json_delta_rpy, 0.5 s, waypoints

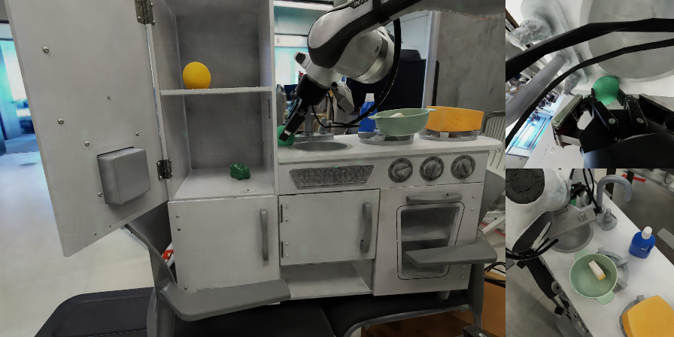R 920 78 120, 51 32 -80, -80 51 -31, 48. Camera 211 407 215, 92 -30 -24, -32 -95 -5

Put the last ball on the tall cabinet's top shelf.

{"arm": {"position": {"x": -51.7, "y": -14.2, "z": 56.0}, "rotation": {"roll": 3.5, "pitch": 2.1, "yaw": -12.7}, "grip": 0.09}}
